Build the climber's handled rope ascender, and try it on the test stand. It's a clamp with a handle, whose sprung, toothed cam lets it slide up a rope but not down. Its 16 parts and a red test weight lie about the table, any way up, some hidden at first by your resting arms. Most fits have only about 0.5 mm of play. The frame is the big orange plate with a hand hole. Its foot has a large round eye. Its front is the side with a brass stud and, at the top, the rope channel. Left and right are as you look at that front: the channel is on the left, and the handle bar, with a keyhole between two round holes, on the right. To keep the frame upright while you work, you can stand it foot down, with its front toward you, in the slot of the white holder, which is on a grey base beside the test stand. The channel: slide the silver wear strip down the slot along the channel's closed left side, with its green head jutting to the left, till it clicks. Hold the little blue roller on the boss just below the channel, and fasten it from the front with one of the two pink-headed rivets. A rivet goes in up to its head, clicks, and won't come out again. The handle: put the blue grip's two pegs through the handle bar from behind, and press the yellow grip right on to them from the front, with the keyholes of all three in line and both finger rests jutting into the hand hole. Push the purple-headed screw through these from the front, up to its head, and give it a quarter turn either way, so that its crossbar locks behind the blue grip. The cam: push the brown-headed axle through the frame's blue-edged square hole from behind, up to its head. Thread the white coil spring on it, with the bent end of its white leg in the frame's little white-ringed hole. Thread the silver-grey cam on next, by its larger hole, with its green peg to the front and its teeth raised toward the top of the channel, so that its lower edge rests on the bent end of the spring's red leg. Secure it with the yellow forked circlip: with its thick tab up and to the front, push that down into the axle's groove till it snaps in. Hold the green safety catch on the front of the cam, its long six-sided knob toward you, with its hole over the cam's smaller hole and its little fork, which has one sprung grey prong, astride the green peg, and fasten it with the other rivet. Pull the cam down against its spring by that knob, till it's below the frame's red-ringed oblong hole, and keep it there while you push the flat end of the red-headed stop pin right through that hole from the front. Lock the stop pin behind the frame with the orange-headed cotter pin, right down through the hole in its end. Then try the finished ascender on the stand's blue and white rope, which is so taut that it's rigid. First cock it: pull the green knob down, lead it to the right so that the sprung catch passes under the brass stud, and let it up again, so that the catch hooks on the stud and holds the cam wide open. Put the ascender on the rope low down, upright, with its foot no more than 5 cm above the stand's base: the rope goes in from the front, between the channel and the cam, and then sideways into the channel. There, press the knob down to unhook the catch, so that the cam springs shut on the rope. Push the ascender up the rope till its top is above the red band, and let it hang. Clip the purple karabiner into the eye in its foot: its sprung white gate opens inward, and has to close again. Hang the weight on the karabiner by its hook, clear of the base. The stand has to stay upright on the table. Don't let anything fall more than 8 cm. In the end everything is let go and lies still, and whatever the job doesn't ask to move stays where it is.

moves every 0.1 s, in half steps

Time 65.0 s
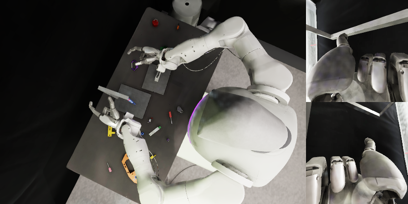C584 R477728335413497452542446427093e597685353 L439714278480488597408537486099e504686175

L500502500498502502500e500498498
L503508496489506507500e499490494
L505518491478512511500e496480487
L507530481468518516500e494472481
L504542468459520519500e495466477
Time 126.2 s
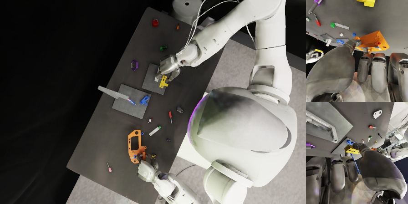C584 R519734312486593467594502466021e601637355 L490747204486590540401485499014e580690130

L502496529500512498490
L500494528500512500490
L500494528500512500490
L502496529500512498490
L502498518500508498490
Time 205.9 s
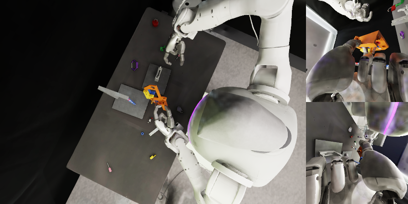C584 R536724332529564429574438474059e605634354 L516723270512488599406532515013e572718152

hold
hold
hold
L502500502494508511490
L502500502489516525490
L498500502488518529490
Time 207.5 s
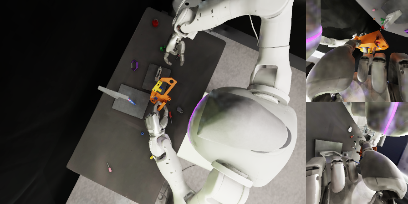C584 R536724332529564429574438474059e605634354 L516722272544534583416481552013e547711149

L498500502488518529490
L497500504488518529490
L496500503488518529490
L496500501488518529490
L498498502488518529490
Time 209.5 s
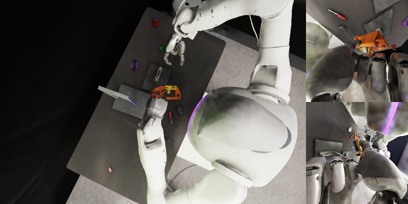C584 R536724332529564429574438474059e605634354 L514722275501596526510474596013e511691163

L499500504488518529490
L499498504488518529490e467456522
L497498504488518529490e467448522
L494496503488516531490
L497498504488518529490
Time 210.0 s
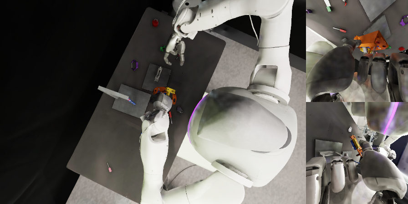C584 R536724332529564429574438474059e605634354 L515722276478596516531491595013e504681170

L496498503488518529490
L496496503488518529490
L497496504494510517490
L497498504
hold
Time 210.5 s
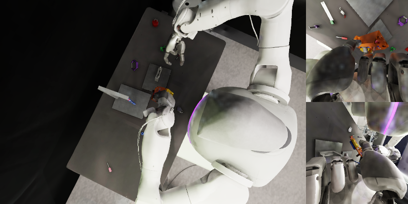C584 R536724332529564429574438474059e605634354 L514722276465593513541503591013e500668175

hold
hold
R473504476e474500495
R415516414504500503500e418502479
R384530356502498500500e380510464
R417528366496498497500e400518465
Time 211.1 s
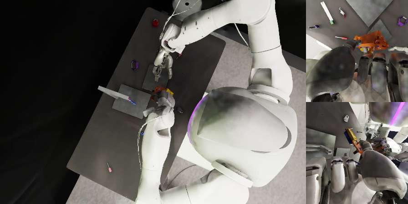C584 R519728312528564429574438473059e590635350 L514722276465593513541503591013e500668175

R470516438e458510484
R495504489
hold
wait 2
R501502496
R501504494
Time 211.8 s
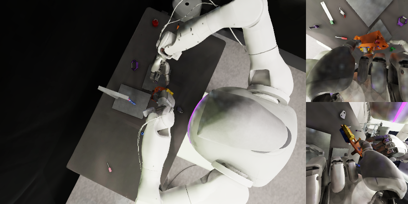C584 R517729307529564429574437474059e585637348 L514722276465593513541503591013e500668175

R503506494
R503506494
R501504494
R501504494
R503504494
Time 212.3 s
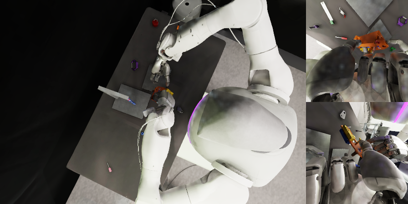C584 R518730306529564429574438474059e584637348 L514722276465593513541503591013e500668175

R503504494
R501504494
R501506494
R503506494
R503504494
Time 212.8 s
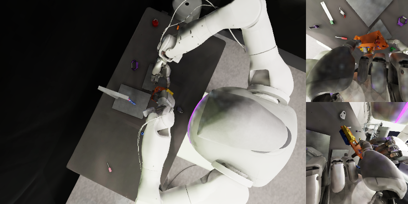C584 R518732304529564429574438474059e584638348 L514722276465593513541503591013e500668175

R501504496
hold
hold
hold
hold
R505506493502500500489
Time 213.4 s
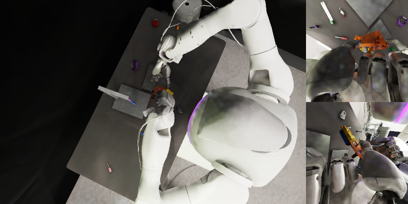C584 R518732304529564429574437474059e584638348 L514722276465593513541503591013e500668175

R510512489502500500489
R509514491
R509512493
R509512493498500502500
R509512493
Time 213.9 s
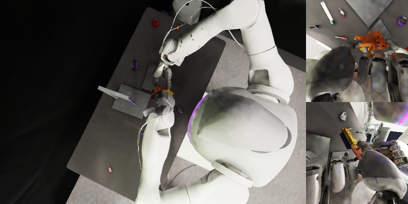C584 R521735301528564429574438474049e584639349 L514722276465593513541503591013e500668175

R507510493
R505508495
R507508495
R507508495
R504506497
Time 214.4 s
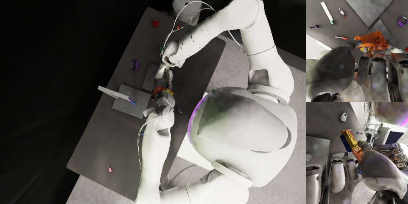C584 R522737300528564428574438474049e584640349 L514722276465593513541503591013e500668175

R503506496
R503506496
R504506497
R505506495
R503504494
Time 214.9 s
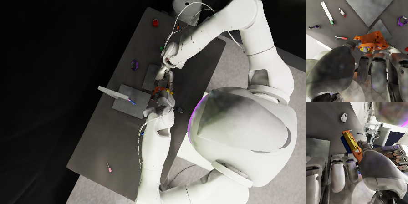C584 R523739298528564428574438474049e583640349 L514722276465593513541503591013e500668175

R503504496
R503504496
R503504496
R503504496
R503506494
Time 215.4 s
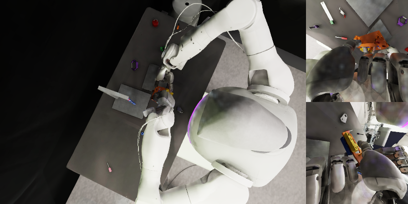C584 R523740297528564428574438474049e583641349 L514722276465593513541503591013e500668175

R503506494
R503504496
hold
hold
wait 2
R500500500500500502460
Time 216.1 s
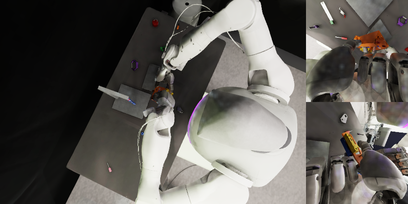C584 R524741297528564428574438474040e583641349 L514722276465593513541503591013e500668175

R500500500500500502460
R500500500500500500473
R500500500500500498472
R502500500500500498472
hold
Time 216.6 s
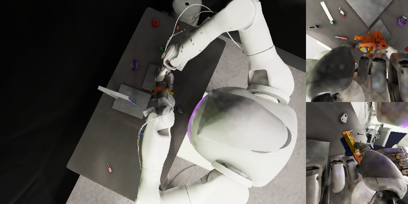C584 R524741297528564429574438474030e583641349 L514722276465593513541503591013e500668175

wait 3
L500500500500500500519
L500500500500500500519
L500500500500500500514
hold
hold
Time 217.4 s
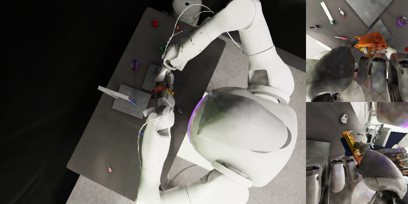C584 R524741297528564429574438474030e583641349 L514722276465593513541503591028e500668175

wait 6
L509486495
L515472490
L518468488
L518468488e499456490
L516468488e499448492
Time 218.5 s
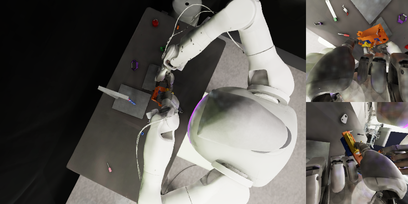C584 R524741297528564429574438474030e583641349 L519715274465593513541503591028e500663173

L513466490
L509482495
L502496500
hold
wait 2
R492478529506500515490
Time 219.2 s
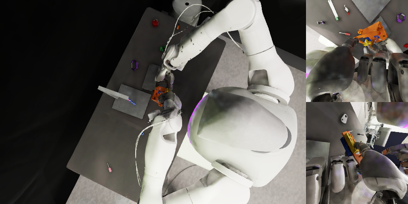C584 R524740298527565429576440473030e584641349 L520711273465593513541503591028e500660172

R486458559512498528490
R485452569514500532490
R487454567514500532490
R487454569514500530490
R485452569514500530490
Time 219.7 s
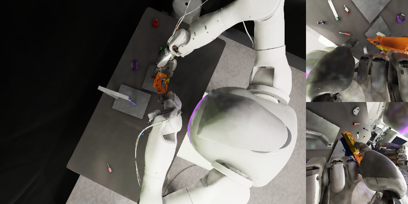C584 R519727316506579439589469468030e599634353 L520711273465593513541503591028e500660172

R485452567516500532490
R487452567516500532490
R487454567514498530490
R485454569514498530490
R490480543508500519490
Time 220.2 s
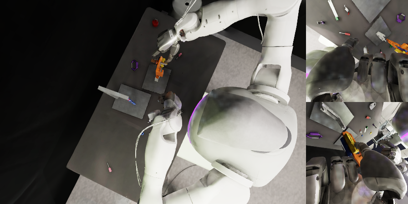C584 R515715333484585450594498467030e611633355 L520711273465593513541503591028e500660172

R498508514503502506490
R501516506502500502490
R499514506
R499510504502500502490
R500510502e503512504
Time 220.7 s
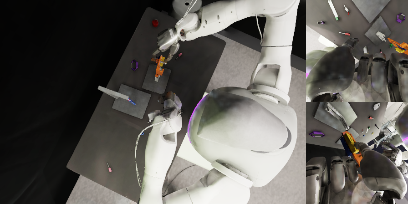C584 R515718335480585452594503467030e611635355 L520711273465593513541503591028e500660172

R500512502e503514504
R500510502
R500508500
R500508500
R500508500
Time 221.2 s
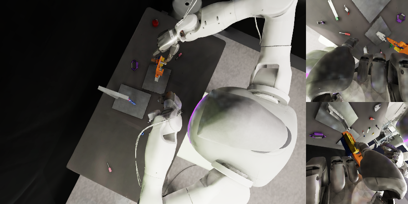C584 R515720336480585452594503467030e611637356 L520711273465593513541503591028e500660172

R500508500
R500508500
R500508500
R500508500
R500508500
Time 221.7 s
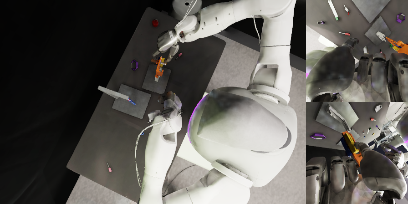C584 R515722336480585452594503467030e610638356 L520711273465593513541503591028e500660172

R500508500
R500508500e503512504
R500508500e503512504
R500506502
hold
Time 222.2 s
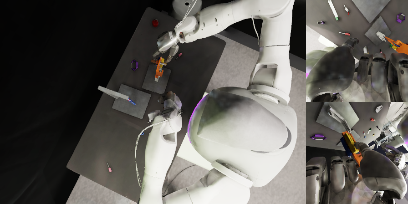C584 R515724336480585452594503467030e610639357 L520711273465593513541503591028e500660172

hold
hold
L495506505506490489531
L492514513511478477531
L492516515512476473514
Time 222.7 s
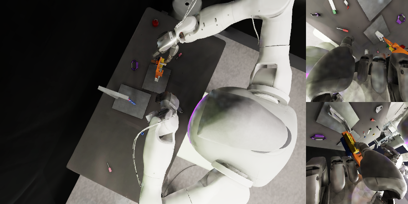C584 R515724336480585452594503467030e610639357 L519713275474595515531494595057e500663171

L494516517512476473500e503504490
L494518517511476475500e503502492
L490516515511478477500
L492516515511478475500
L494516515512476473500
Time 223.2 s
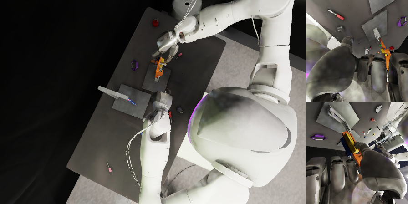C584 R515724336480585452594503467030e610639357 L517717279491597521509480598058e501666168

L494516515512476473500
L492516517511476475500
L492518517511476475500
L494518515513476476500
L494516515513476476500
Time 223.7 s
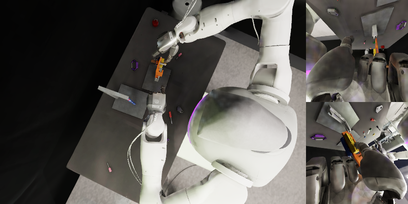C584 R515724336480585452594503467030e610639357 L515721284510594534477469592058e503674167

L492516515512478473500
L492516515512478473500
L494516517511476475500
L494516517511476475500
L494516515511478475500
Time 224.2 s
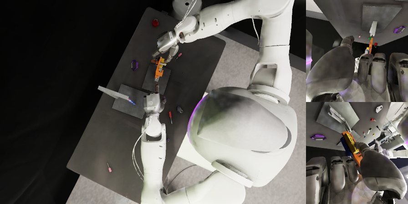C584 R515724336480585452594503467030e610639357 L512725289523585548450468580058e505680166

L497510508506488487500
L497508508506488489500
L496510512508484483500
L497512510506486483500
L497510510506486485500
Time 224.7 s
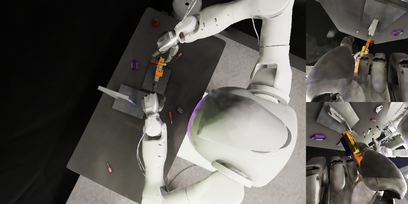C584 R515724336480585452594503467030e610639357 L511728291528578556435472571058e507685167

L497508510508486487500
L497508510508488487500
L497508508506490489500
L497508506503492490500
L497506506503492490500e510520501
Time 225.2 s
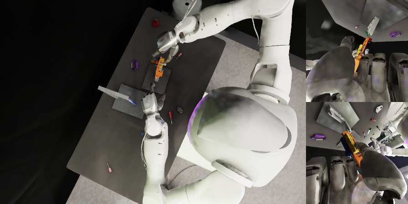C584 R515724336480585452594503467030e610639357 L510730293530572563426476562058e508688168

L499504506505492491500e510520501
L499506506505492491500
L497506506503492492500
L499506504503494492500
L500502502503496494500
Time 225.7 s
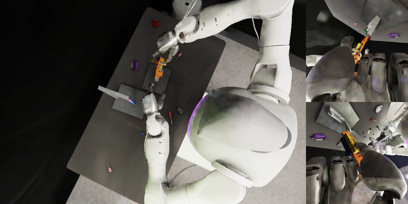C584 R515724336480585452594503467030e610639357 L509731295531567568420480556058e509692168

L499502504503496496500
L497504506503494494500
L497504504503492492500
L499504504503492492500
L499506506505494493500
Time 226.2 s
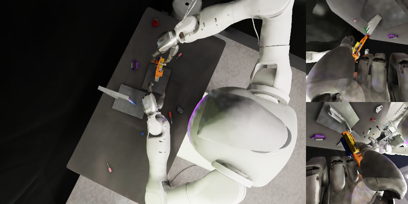C584 R515724336480585452594503467030e610639357 L509732296530564571416483552058e510694169

L497506506505494493500
L499504504503494492500
hold
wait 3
R502502500
R502504500
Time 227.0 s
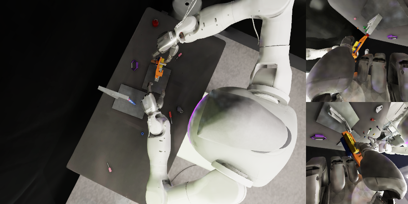C584 R515724336480585452594503467030e610640357 L508733296531561573413486548058e511695170

R504506501
R504508503
R502508502
R502504500
hold
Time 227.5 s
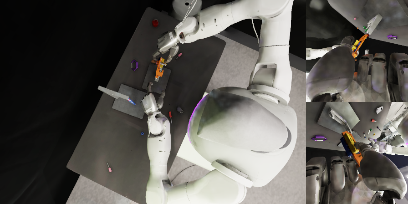C584 R515725336480585452594503467030e610640357 L508733296531561573413486548058e511695170

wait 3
R500504500
R500506500
R502508500502502500490
R500506500
hold
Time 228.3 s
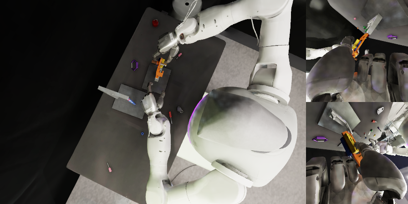C584 R515727336480586453594503466030e610640357 L508733296531561573413486548058e511695170

hold
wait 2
R500504500
R500506500
R500508500
R500508500
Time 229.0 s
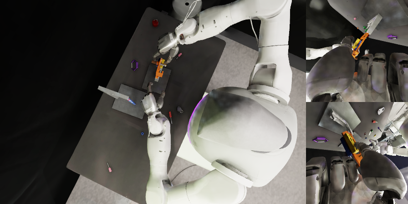C584 R515728336480586453594503466030e609641357 L508733296531561573413486548058e511695170

R500506500
R500506500
R500504500
R500504500
R500506500
